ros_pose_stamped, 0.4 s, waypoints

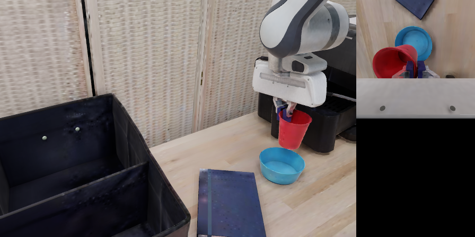R 358 -101 160, -18 2 -98, 98 -3 -18, 6. Camera -88 508 551, 73 -47 -50, -54 -84 2
pose: {position: {x: 0.3580, y: -0.1012, z: 0.1597}, orientation: {x: -0.716, y: -0.692, z: 0.058, w: 0.068}}
gripper: {position: 0.0059}

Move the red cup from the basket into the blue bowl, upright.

pose: {position: {x: 0.3619, y: -0.0933, z: 0.1425}, orientation: {x: -0.725, y: -0.683, z: 0.064, w: 0.060}}
gripper: {position: 0.0000}
